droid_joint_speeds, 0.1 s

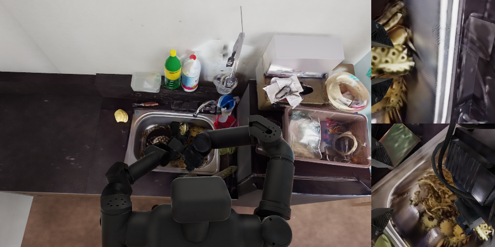R joints 91 -164 -66 -104 -140 46 -64, 302 -22 110, 12 -11 -99, 79 -60 16, 64. L joints -33 22 -68 -66 72 7 28, 527 44 -54, 65 -23 -72, -13 -97 19, 49. Camera 34 34 1329, 37 0 -93, 3 -100 1

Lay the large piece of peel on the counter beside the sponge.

[0.00, 0.00, 0.00, 0.00, 0.00, 0.00, 0.00, 0.39, 0.18, 0.63, 0.16, -0.96, -0.01, 0.16, -0.13, 0.63]
